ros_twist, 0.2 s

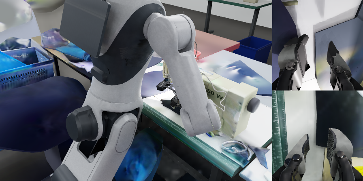R 261 -66 56, 21 46 -86, 96 5 26, 28. L 551 79 23, 29 -43 -85, 5 -88 46, 27. Camera -574 -773 796, 54 67 -52, 78 -63 0

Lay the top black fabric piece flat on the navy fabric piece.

right_twist: {linear: {x: 0.000, y: 0.000, z: 0.000}, angular: {x: 0.00, y: 0.00, z: 0.00}}
right_gripper: {position: 0.028}
left_twist: {linear: {x: -0.004, y: 0.000, z: -0.009}, angular: {x: 0.00, y: 0.00, z: 0.00}}
left_gripper: {position: 0.028}
